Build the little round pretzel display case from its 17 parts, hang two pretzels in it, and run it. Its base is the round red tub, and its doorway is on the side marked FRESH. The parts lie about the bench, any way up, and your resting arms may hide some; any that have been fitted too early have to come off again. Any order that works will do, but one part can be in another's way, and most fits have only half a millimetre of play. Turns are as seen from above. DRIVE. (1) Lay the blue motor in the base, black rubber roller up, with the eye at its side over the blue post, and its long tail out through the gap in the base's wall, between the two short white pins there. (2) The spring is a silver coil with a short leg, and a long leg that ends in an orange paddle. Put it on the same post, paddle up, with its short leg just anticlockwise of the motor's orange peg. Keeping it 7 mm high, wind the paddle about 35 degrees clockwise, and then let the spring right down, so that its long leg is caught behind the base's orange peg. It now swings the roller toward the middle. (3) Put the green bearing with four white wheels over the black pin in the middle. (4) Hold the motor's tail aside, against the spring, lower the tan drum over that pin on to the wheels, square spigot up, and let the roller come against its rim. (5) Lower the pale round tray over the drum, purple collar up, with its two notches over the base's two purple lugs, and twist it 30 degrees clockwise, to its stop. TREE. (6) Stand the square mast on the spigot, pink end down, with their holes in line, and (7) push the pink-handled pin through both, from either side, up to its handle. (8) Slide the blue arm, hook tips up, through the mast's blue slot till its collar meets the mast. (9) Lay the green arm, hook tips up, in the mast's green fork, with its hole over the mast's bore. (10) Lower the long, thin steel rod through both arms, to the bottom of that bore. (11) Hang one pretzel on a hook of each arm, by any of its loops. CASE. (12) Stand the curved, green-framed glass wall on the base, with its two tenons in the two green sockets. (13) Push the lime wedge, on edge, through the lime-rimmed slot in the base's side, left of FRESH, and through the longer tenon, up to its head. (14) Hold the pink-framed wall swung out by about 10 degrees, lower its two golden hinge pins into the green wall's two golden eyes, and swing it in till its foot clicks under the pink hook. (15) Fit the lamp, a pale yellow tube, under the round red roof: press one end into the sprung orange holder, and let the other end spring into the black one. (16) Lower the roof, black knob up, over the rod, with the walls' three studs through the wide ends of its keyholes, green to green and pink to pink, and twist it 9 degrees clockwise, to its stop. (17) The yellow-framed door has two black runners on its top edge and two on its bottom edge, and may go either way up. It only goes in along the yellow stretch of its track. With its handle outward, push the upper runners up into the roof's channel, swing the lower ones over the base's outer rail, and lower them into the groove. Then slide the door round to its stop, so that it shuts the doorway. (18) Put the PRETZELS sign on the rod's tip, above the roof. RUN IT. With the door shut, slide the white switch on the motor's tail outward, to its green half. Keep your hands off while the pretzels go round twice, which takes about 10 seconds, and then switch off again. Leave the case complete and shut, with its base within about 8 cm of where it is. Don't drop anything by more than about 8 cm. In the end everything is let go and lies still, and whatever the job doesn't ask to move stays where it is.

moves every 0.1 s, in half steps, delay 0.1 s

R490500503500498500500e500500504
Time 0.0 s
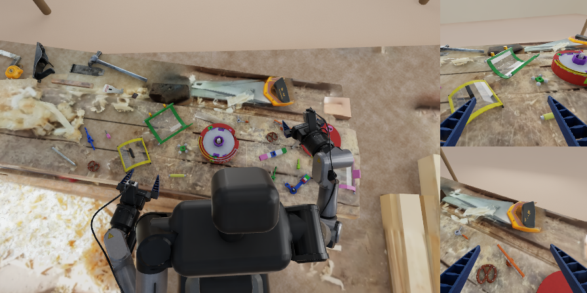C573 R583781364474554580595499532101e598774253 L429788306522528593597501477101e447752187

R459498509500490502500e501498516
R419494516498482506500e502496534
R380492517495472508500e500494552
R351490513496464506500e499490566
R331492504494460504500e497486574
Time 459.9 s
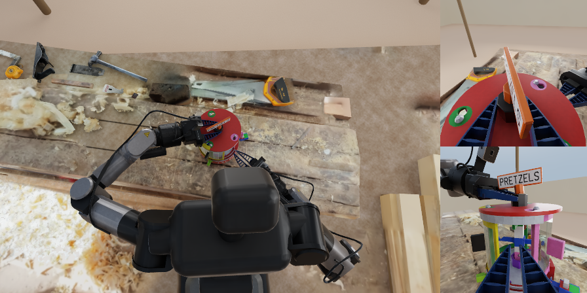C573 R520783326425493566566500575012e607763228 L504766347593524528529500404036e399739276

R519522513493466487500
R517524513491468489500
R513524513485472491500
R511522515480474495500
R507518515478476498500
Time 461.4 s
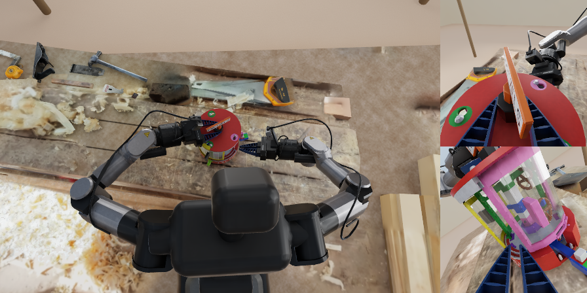C573 R526797335401515508515552584012e617748281 L504766347593524528529500404036e399739276

R497512512480490501500
R497510512482492501500
R497510510482492503500
R499510510482492503500
R499508508486492501500
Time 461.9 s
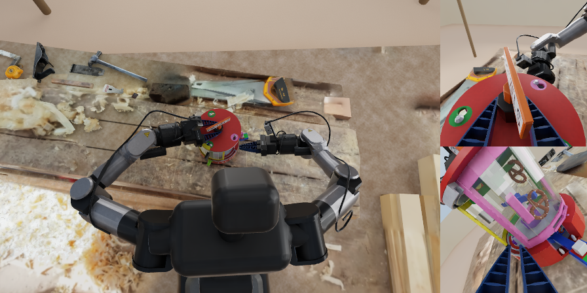C573 R526800337401513498507567574012e610750288 L504766347593524528529500404036e399739276

R498504506494496500500
hold
hold
hold
L500500500500500500517
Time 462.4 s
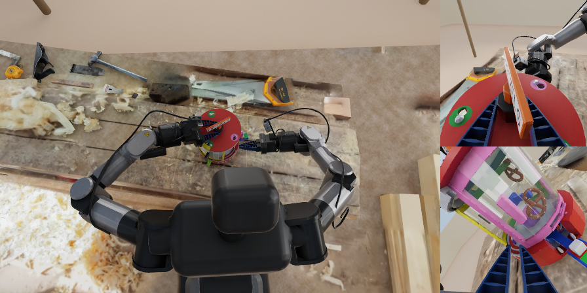C573 R526800338401513495505570571012e606751291 L504766347593524528529500404036e399739276

L500500500500500500517
L500500500500500500512
hold
hold
hold
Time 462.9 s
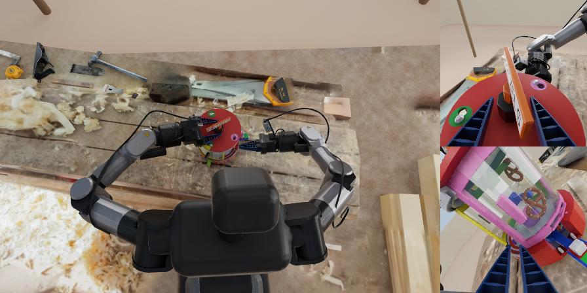C573 R526800338401513495505570571012e606751291 L504766347593524528529500404052e399739275

hold
L490498497
L482496497
L480494497
L482494495
L484496495
L484496495
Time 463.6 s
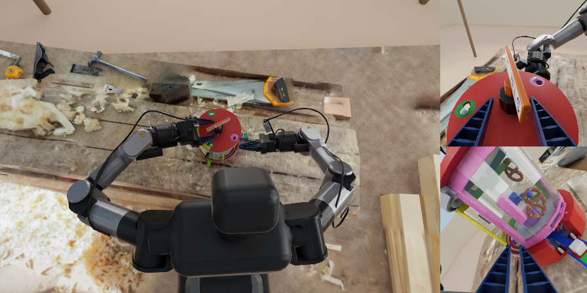C573 R526800338401513495505570571012e606751291 L501765346593524528529500404052e398738273

L488496497
L490496497
L490498497
L488498497
L488496497
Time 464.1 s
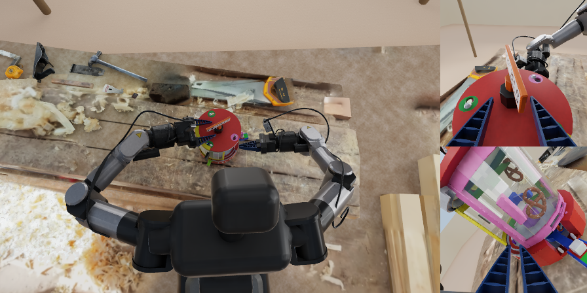C573 R526800338401513495505570571012e606751291 L498764345593524528529500404052e397737271

L490496497
L492498497
L492498497
L490496497
L490496497
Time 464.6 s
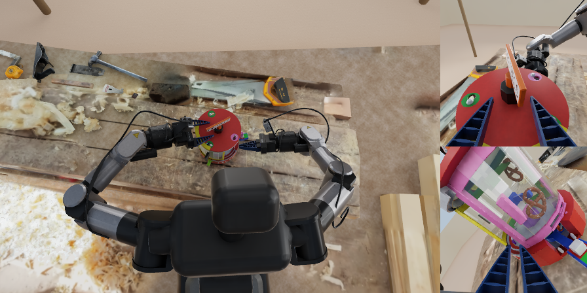C573 R526800338401513495505570571012e606751291 L496764344593524528529500404052e396737270

L492498497
L492498497
L490496497
L490496497
L494498500
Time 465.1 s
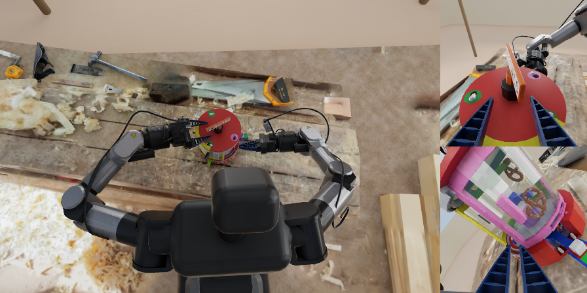C573 R526800338401513495505570571012e606751291 L494763344593524528529500404052e395736269

L498498500500502500478
L500496500500500500478
L500496500500500500488
hold
hold
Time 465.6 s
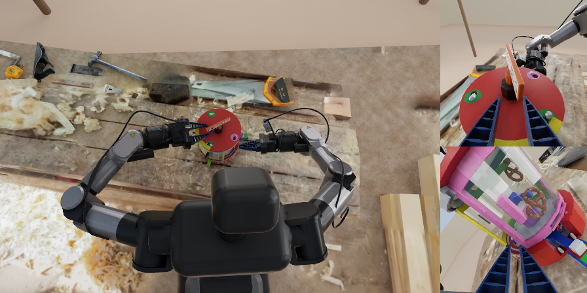C573 R526800338401513495505570571012e606751291 L493763343593524528529500404031e395736268

hold
hold
L494500496502500498500e499504492
L477502482505502492500e496514474
L456506467505502486500e492524449
L439504461507500482500e493530431
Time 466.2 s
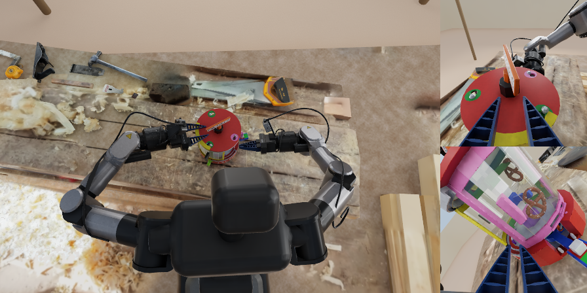C573 R526800338401513495505570571012e606751291 L490762341594520527527502404031e394737265

L431498459511498481500e493526425
L434494465513494483500e495518431
L456496477509494489500e497510452
L481500491502496494500e499504480
L496500498
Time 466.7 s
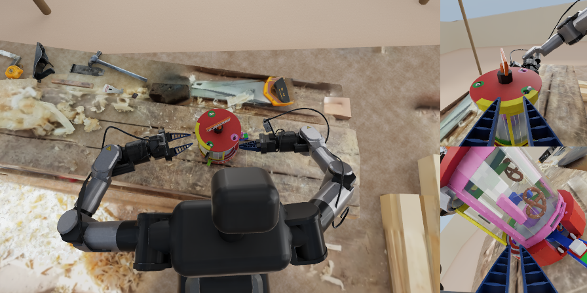C573 R526800338401513495505570571012e606751291 L477761333595505530529508405031e393742251

hold
hold
hold
L504522494498498498500e505512490
L518572477496490494500e519544463
L536622452493478489500e539576427
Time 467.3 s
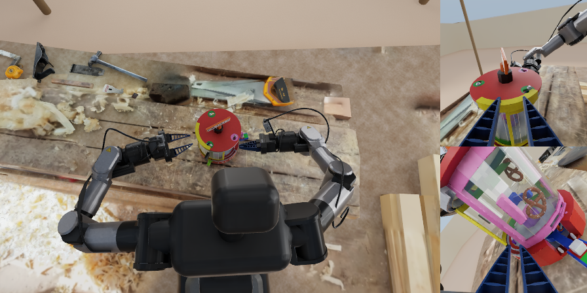C573 R526800338401513495505570571012e606751291 L477764332595504532532508406031e394744248

L551640431489472489500e557584400
L551618431489474491500e561570400
L538572451492482493500e547542429
L518528477496490496500e522516468
L504504494
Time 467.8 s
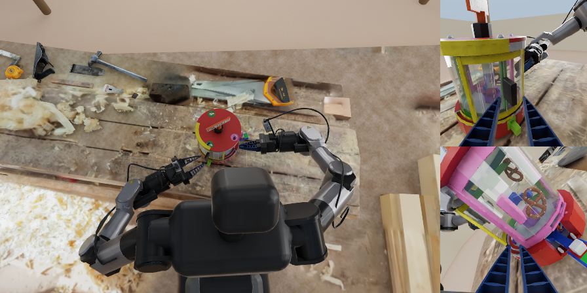C573 R526800338401513495505570571012e606751291 L486790320587500550550501413031e405759230

hold
hold
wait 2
L512502505
L521504512
L527502514
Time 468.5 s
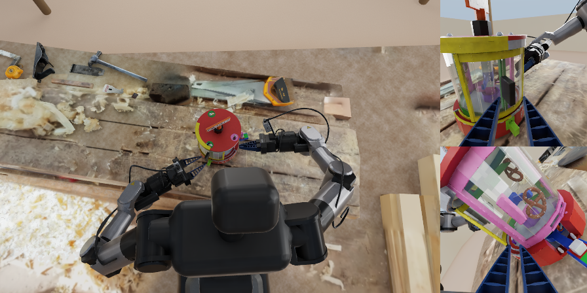C573 R526800338401513495505570571012e606751291 L488790320586500551551500414031e406760229

L528502504502498500500
L529502494
L529500486500496500500
L519500491
L521500491500498498500
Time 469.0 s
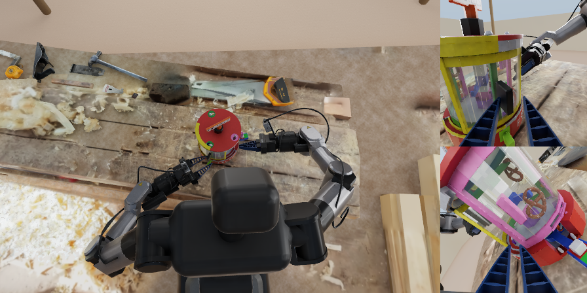C573 R526800338401513495505570571012e606751291 L494791320585500553553501415031e408762229

L525500494500496500500
L529500490
L527498490500496500500
L525500494
L522500496500498498500
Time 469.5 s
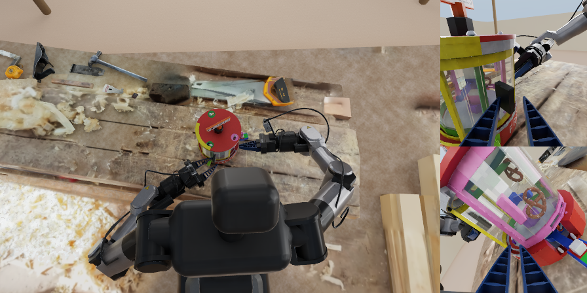C573 R526800338401513495505570571012e606751291 L500791319583500556556501417031e411764227

L520500499500498500500
L518498499500496500500
L518498497
L516498497
L510500499
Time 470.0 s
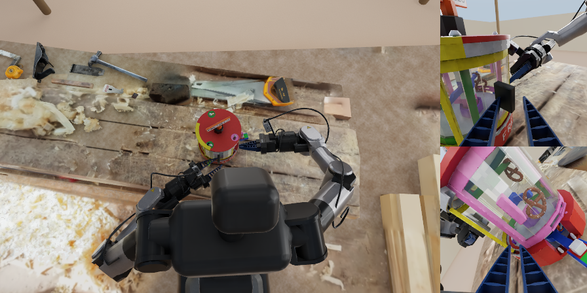C573 R526800338401513495505570571012e606751291 L504791318582500558558500418031e413766226

L510498499
L512498501500498500500
L512498501
L510498501
L510500501
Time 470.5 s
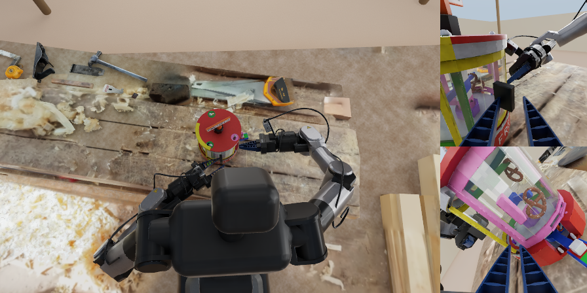C573 R526800338401513495505570571012e606751291 L506791318581501559559500419031e414766226

L510500501502498500500
L510498501
L508500501
L508500501
L508500501
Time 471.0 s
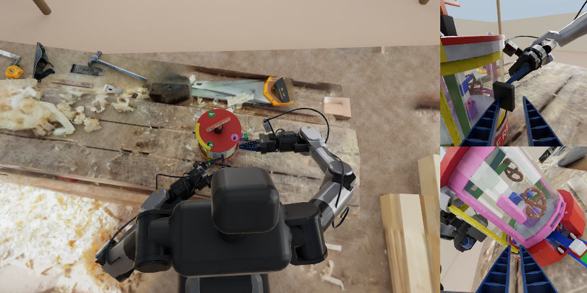C573 R526800338401513495505570571012e606751291 L508791319580500559559501420031e416767226

L508500501500498500500
L510500501
L510498501
L510498501
L508498501
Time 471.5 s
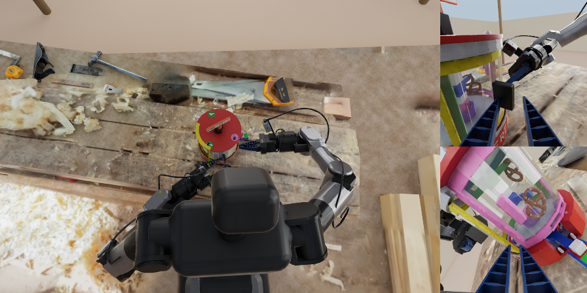C573 R526800338401513495505570571012e606751291 L510791319580501560560500420031e417768226

L504498500
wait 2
L496498496
L493498491
L489500489
L489502491
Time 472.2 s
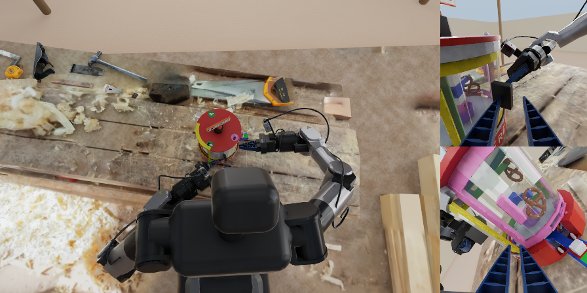C573 R526800338401513495505570571012e606751291 L510791318580500560560500420031e417768225

L488500493
L490500493
L492500495
L494500496
L492500495
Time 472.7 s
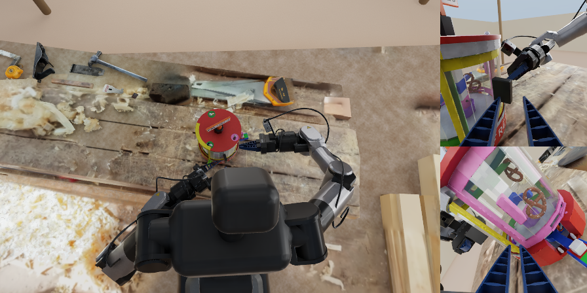C573 R526800338401513495505570571012e606751291 L508791316580500560560500420031e416767223

L492500493
L492500493
L492500495
L492500495
L492500495
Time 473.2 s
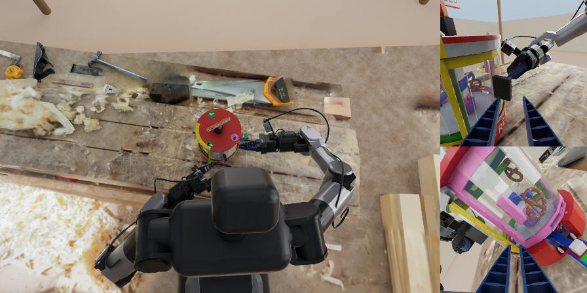C573 R526800338401513495505570571012e606751291 L506791315580500560560500420031e416766221

L492500493
L492500493
L492500493
L494500498
L496498500500498500524
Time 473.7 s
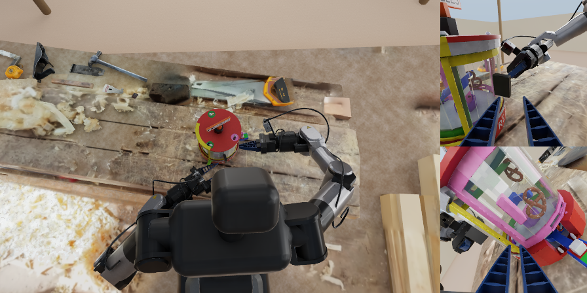C573 R526800338401513495505570571012e606751291 L505791313580500560560500420031e416765219

L498498500500498500524
L498498500500500500514
hold
hold
hold
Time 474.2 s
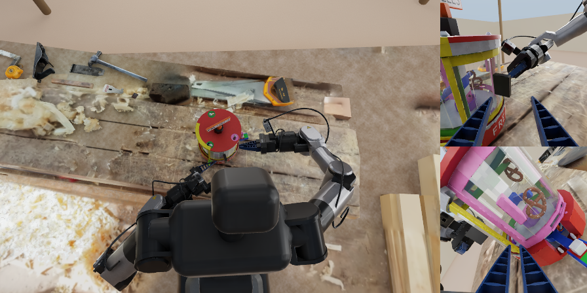C573 R526800338401513495505570571012e606751291 L505791313580500561561500420054e415764220

L490498501502504500500e492496505
L470492502502512502500e466482524
L441480508504522504500e437462546
L417458514508532507500e419440566
L398432523511538511500e414420580
L396402527513538513500e420402582
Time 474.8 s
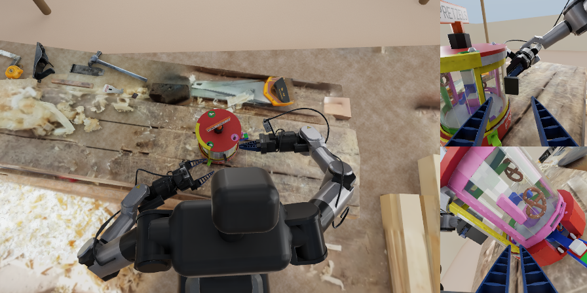C573 R526800338401513495505570571012e606751291 L492784314590500544544503410054e403755229

L406380523513536513500e434394575
L425376515513534513500e451398565
L445392508511528511500e468414548
L468430504508516507500e484444529
L488472501504506504500e493476510
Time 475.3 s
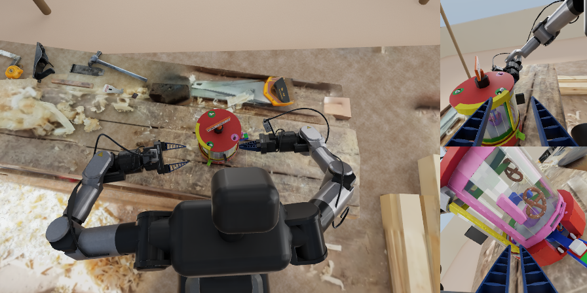C573 R526800338401513495505570571012e606751291 L473756317598505517516515402054e389733244

L496496500
hold
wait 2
L505506508498498502500e502504506
L520518528492496505500e502510522
L540530551485492509500e507518543
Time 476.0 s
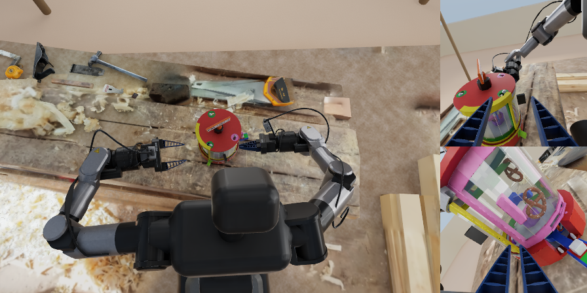C573 R526800338401513495505570571012e606751291 L473755319598508516515514402054e389730247

L557534570483490511500e512522561
L568532579483488511500e517520573
L572524579485488511500e518512578
L569514571491488511500e521504574
L558504556495490508500e518498559
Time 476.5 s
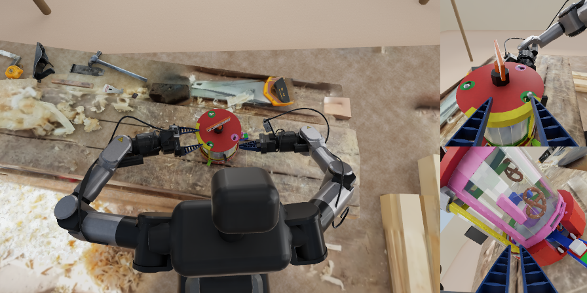C573 R526800338401513495505570571012e606751291 L486763335595520524524501403054e392734261

L540498531e513498539
L519500511e507500519
L506502502
hold
hold
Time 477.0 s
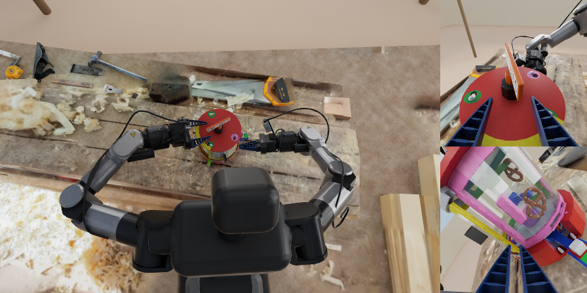C573 R526800338401513495505570571012e606751291 L494763343593524528528501404054e395734269

hold
L508504503
L516506505
L518506505
L516504505
L514504505
L514504503
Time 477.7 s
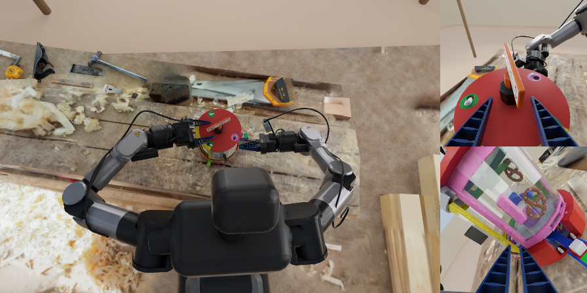C573 R526800338401513495505570571012e606751291 L497764344593524528528500404054e396735271

L512504503
L512504503
L510504503
L510504503
L508502503
